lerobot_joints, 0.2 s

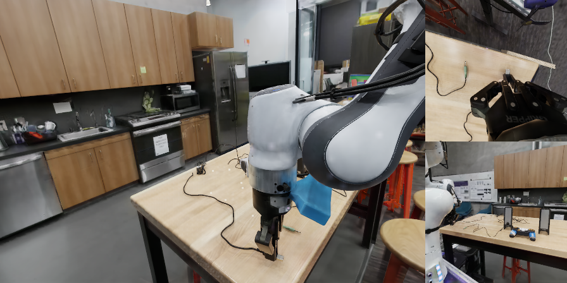R joints 34 -8 9 -154 2 147 16, 301 278 32, -1 0 -100, -43 90 0, 15. Camera 62 558 399, 80 -52 -30, -56 -82 -8
{"j1.pos": 34.1, "j2.pos": -8.2, "j3.pos": 8.8, "j4.pos": -153.9, "j5.pos": 1.9, "j6.pos": 146.7, "j7.pos": 16.0, "grip.pos": 17}

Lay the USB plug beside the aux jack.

{"j1.pos": 33.4, "j2.pos": -8.9, "j3.pos": 8.2, "j4.pos": -154.7, "j5.pos": 1.9, "j6.pos": 146.8, "j7.pos": 17.9, "grip.pos": 0}
